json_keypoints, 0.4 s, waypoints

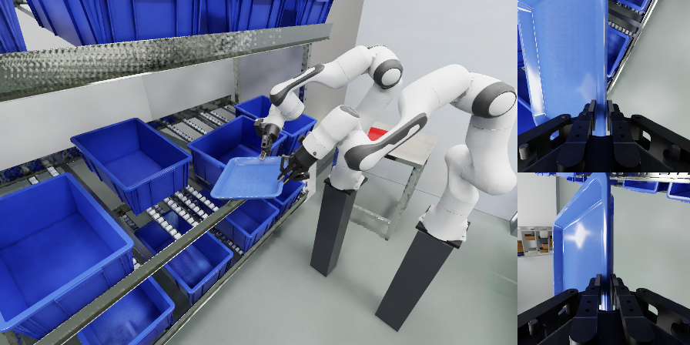R 470 -432 299, 78 38 -51, -45 -22 -86, 11. L 560 -236 322, 37 -44 -81, -45 68 -58, 12. Camera 1141 234 850, -58 -60 -56, -72 70 0
{"right": {"points": [377.3, -477.4, 359.2, 477.3, -428.7, 311.7, 463.5, -435.6, 285.3]}, "left": {"points": [514.6, -182.5, 419.7, 552.3, -224.6, 312.7, 566.8, -246.8, 331.4]}}

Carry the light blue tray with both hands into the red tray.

{"right": {"points": [227.8, -507.2, 374.4, 330.7, -472.1, 322.8, 321.2, -475.3, 305.5]}, "left": {"points": [403.5, -230.6, 435.6, 437.6, -281.9, 332.1, 444.6, -296.7, 343.6]}}
